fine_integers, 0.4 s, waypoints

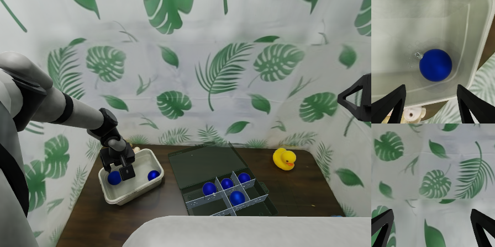R 319 -259 516, 79 -2 -61, 2 100 0, 89. L 432 318 103, -7 25 -96, -54 80 25, 57. Base. Camera 62 60 708, 71 0 -71, 1 -100 0
31873,-25880,51590,198,22313,-165,8914,43226,31776,10299,-8902,29744,4159,5731,0,0,0

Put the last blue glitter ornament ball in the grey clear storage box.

31874,-25871,51586,196,22315,-157,8913,43155,32968,9609,-8855,29731,4326,5819,0,0,-2
